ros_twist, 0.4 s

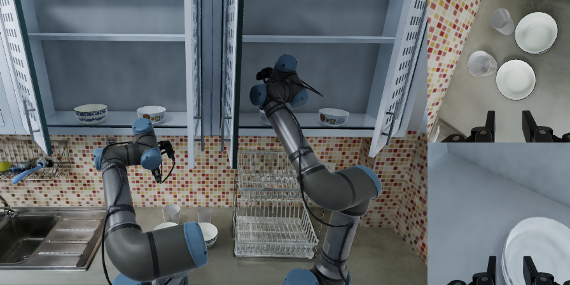R 558 -238 712, 70 10 -70, 36 -90 23, 31. L 375 248 435, 40 -7 -91, -85 -39 -35, 31. Camera -774 10 1057, 93 -1 -37, -1 -100 0

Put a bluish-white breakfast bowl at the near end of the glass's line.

right_twist: {linear: {x: 0.000, y: 0.000, z: 0.000}, angular: {x: 0.00, y: 0.00, z: 0.00}}
right_gripper: {position: 0.031}
left_twist: {linear: {x: -0.197, y: -0.016, z: 0.138}, angular: {x: 0.34, y: -0.12, z: -0.02}}
left_gripper: {position: 0.031}
